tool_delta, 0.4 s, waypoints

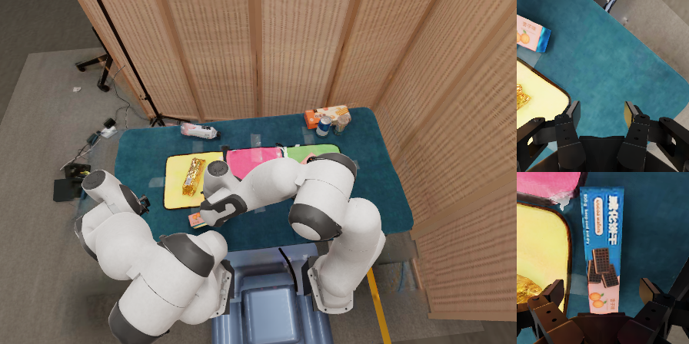R -222 1122 404, -22 97 -7, 32 0 -95, 85. L -488 1034 343, 0 100 0, -72 0 -69, 52. Camera 1228, -2 89 46, 100 2 0

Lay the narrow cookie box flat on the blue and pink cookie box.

R512502560500499500500 L500500500500500500499
